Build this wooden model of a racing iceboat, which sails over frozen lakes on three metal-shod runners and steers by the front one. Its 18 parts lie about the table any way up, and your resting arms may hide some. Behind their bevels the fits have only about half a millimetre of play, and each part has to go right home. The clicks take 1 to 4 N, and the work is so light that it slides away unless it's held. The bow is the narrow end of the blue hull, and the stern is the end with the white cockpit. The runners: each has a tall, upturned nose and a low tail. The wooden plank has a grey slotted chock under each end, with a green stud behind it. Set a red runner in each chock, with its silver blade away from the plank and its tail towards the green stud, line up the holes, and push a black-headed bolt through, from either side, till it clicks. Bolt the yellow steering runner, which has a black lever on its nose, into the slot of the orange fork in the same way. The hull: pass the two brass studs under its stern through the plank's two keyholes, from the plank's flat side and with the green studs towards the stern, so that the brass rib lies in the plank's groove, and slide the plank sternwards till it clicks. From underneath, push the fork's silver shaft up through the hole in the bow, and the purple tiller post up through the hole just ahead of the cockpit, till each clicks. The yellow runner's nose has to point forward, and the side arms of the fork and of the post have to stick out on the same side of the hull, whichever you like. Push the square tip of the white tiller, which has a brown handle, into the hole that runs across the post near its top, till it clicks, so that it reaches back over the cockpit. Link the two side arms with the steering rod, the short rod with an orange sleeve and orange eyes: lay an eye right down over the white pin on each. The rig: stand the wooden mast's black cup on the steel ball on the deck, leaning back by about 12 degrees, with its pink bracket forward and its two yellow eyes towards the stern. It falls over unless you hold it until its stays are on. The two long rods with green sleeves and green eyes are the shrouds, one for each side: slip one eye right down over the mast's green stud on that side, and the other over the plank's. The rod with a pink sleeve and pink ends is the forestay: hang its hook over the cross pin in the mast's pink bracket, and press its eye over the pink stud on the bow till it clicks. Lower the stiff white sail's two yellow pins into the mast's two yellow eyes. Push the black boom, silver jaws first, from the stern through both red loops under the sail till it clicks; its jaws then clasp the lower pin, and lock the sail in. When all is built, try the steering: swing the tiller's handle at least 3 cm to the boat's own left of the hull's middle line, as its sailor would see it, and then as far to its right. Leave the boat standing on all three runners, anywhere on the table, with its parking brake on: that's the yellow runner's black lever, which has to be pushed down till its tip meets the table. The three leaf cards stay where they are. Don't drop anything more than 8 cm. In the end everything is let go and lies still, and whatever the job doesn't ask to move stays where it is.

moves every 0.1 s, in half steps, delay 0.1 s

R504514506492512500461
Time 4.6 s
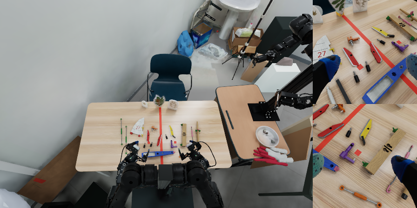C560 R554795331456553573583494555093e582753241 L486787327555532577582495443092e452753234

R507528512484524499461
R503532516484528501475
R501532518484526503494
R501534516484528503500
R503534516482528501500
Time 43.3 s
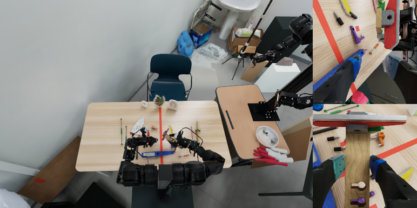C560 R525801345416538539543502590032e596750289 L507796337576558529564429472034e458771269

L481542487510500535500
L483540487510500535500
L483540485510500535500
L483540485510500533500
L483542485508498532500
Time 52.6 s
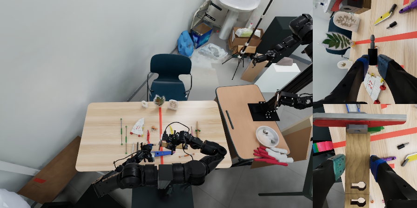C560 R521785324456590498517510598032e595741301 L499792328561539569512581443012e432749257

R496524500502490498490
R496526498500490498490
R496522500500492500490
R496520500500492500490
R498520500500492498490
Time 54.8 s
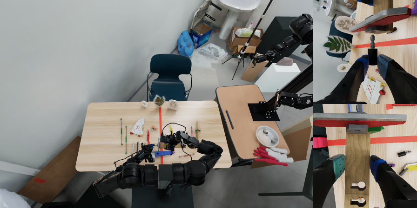C560 R519792324458590494505508600032e592744303 L501792328564536568515581444012e432749257

hold
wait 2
L496500500500502496490
L494500498
L496500500
L502500500
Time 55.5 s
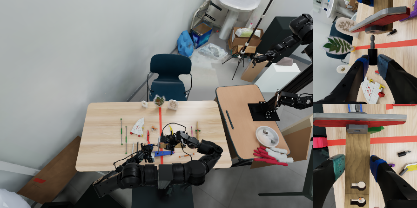C560 R519792324458590494505508600032e592744303 L501792327565534568516581444012e432749257

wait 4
L504498500
L506498500
L508496498
L508496498
L508496498500500502490
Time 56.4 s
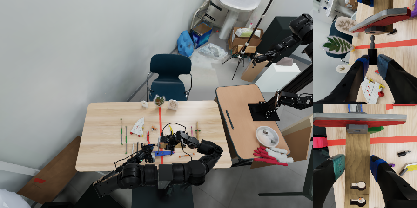C560 R519792324458590494505508600032e592744303 L502792327565535568516581443012e433750257

L508496498
L516494499
L520496499
L524494499
L522494499
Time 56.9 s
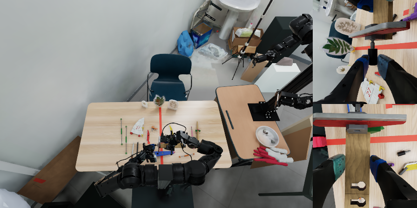C560 R520793325458591495505508600032e592744303 L505791328564535568516581443012e434752257

L514496499
R496498500 L516494497
R496498500 L518492497
R496498500 L516494497
L510496499
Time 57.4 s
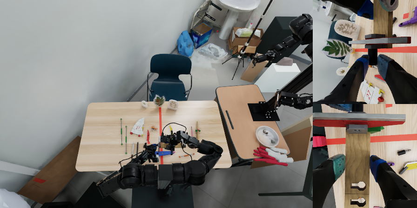C560 R520793325459591495505508600032e592744303 L508791328563536569516581443012e436754257

R496498500 L508494498
R496498498 L502496498
R496498498 L496496498
R496498498 L494498496
L496498498
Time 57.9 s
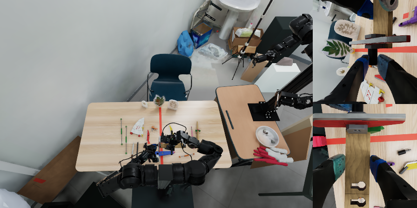C560 R520793325458591495505508600032e592744303 L507791328564536568515581443012e436754257

hold
hold
hold
hold
hold
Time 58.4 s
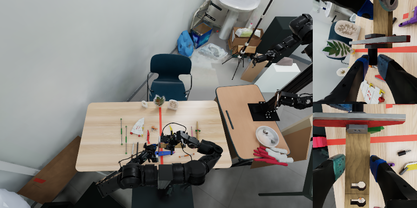C560 R520793324458591495505508600032e592744303 L507791328564536568515581443012e435753257

hold
L502500498500500500514
L502500498500500500514
L500500498500500500511
R504502502
R504502502
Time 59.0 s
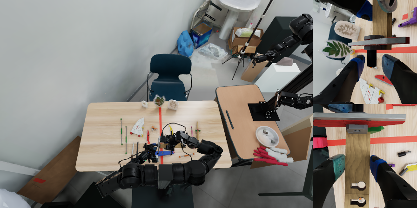C560 R519792324458590494505508600032e592744303 L507791327565535568515581443025e435752257

R504502502
R504502502
R503502514500508498490 L479492481500498500500
R503500524502514498490 L460482460498496498500
R501500524502514498490 L460484458
R500498530502516498490 L479502485490488493500
R500498538502522498490 L487520509483476489500
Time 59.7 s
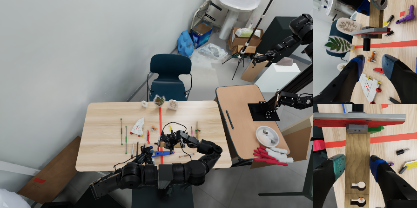C560 R519793328458591498513508599032e591745304 L501788321563536569520579442025e431746254

R500496542502524498490 L489526519481470487500
R500496540502522498490 L487530519481472489500
R500496540500522498490 L489530521483472487500
R500496542500522496490 L489528521483472487500
R500496542502522496490 L487528523481472487500
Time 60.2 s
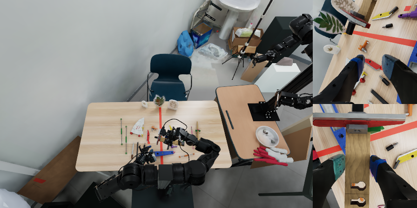C560 R519793337460592506533508594032e589746306 L499795325549541577545564437025e436751252

R500496542502524498490 L487528523483472487500
R502496540502524498490 L487528523483470489500
R502496542502522496490 L489528521481470489500
R502496542502522496490 L489526523483472487521
R502496542502522498490 L489526523483472487521
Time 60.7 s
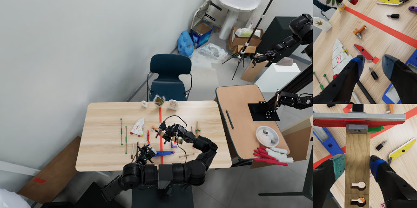C560 R518792347464592514551507586032e585746309 L496802330535550580567547442034e443758250

R502496542502522498490 L487528523483472487511
R502496542502524496490 L489526523483472487500
R502496540502524496490 L487528521481470487500
R502496540502522496490 L489526521483470487500
R504496540502522496490 L489528523483472487500
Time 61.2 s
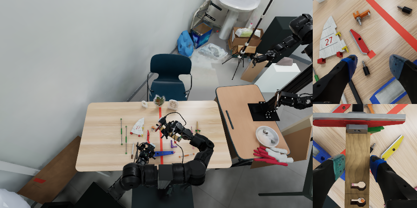C560 R518792356469593521566505575032e580747312 L494809334521560577584529454045e451765252

R502494542502522498490 L489528523481472487500
R502494542502524498490 L487526523481470487500
R502494542502524496490 L489526521483470487500e543522514
R502496540502522496490 L489528521483472487500
R502496540502522498490e481486519 L489528519481472487500
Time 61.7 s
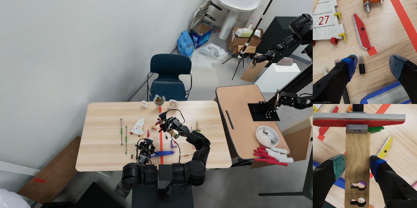C560 R518792366476593527580503561032e575746316 L491816339511571570596511474045e460770255

R504496540502524498490e479484519 L487526521481472487500
R504496538502522496490 L491526524483472487500
R501498522500512498490 L493516516490482493500
R501498516500508498490 L497514512494492496500
R503498514502508498490 L497518512494494496500
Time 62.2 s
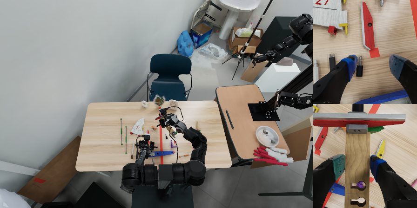C560 R519791373481593530588502548032e570744319 L489822343505578563600501490045e466773261

R501498514502506498490 L497518514496494498500
R501498512502506498490 L499514514
R501496512 L499514512498496498500
R501496512502504498490 L499512512496496498500
R503498512502506498490 L499512510496496498500
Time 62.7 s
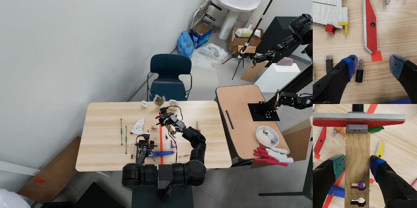C560 R519791375483593531590502544032e569744320 L488825345504579561600500494045e468773263

R501498510 L499510510
R502498506 L500506506
R502496506 L502502504
R502496504
R502498504
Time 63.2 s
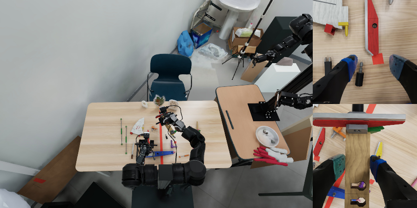C560 R519791376484593532590501543032e568744320 L488827346503580560600499496045e469774265

R502498504
R502498504
R502498504
R502498504
R502498502
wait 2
L500512508
L501524516
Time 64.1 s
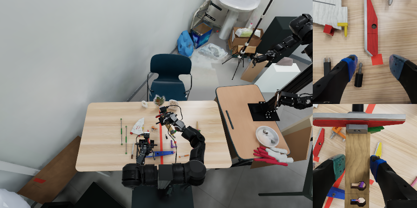C560 R519791377484593532591501543032e568744320 L489827347504580560600499496045e469774266

L503530520
L503532520
L501526516
L499522512
L500514508e489498517
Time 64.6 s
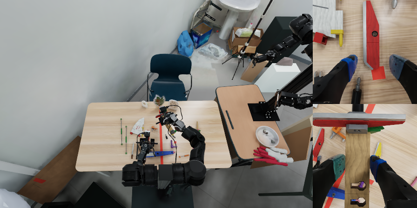C560 R519791377484593532591501542032e568744320 L489834351503580560600499496045e471774271

L500510506e485498515
L496506502
L496504500
L496502498500500500460
L496500498500500500460
